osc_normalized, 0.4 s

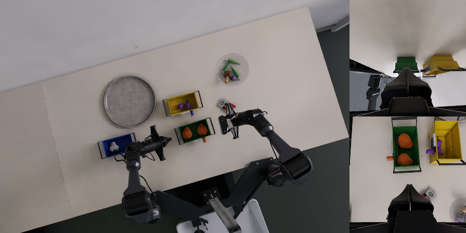R 300 -133 95, 3 42 -91, 100 -5 1, 0. L 293 137 81, 1 -69 -72, 100 2 -1, 0. Camera 339 94 1481, 4 -1 -100, -28 -96 0

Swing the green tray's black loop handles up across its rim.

[-0.002, 0.018, -0.018, 0.014, 0.005, 0.010, 1.00, -0.002, 0.001, 0.000, -0.001, 0.007, 0.008, 1.00]
